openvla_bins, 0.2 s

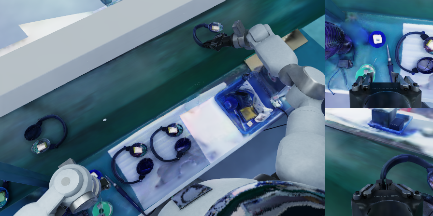R 209 -328 1156, -68 -9 72, 47 -81 34, 9. L -216 302 803, -1 39 92, 77 -58 25, 44. Camera 1008, 0 -39 -92

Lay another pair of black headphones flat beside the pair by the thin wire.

121 146 121 128 127 126 0 128 128 128 128 128 128 114
